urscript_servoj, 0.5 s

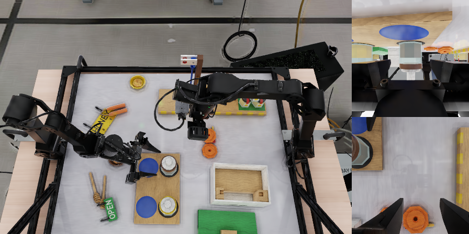R joints -9 108 98 -66 0 -8, 66 -53 159, 4 24 -97, 100 -2 3, 36. L joints -7 99 21 55 0 0, -55 72 63, -13 -91 -39, 99 -14 0, 80. Camera -314 8 1000, 43 -1 -90, 0 -100 1
servoj([-0.1576, 1.8873, 1.7070, -1.1482, 0.0056, -0.1436]) # right
rq_move(139) # right
servoj([-0.1296, 1.7277, 0.3612, 0.9555, 0.0019, -0.0006]) # left
rq_move(0) # left

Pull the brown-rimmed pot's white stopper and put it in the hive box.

servoj([0.1316, 2.0427, 1.8085, -0.9843, 0.0098, -0.0039]) # right
rq_move(141) # right
